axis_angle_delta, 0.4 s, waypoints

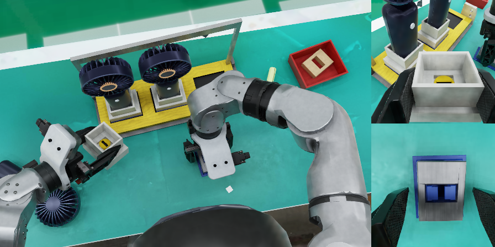R 204 -52 16, -33 0 -95, -10 99 3, 63. L 248 132 123, 49 -74 -46, -77 -61 16, 49. Camera 98 16 731, 24 -4 -97, -17 -99 0

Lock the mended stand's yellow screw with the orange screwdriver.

right position: 1.1 0.2 3.2; rotation: 0.48 -0.25 -0.84 1.2; gripper: 6.4
left position: 0.0 0.0 0.0; rotation: -0.46 -0.72 -0.52 0.1; gripper: 0.8
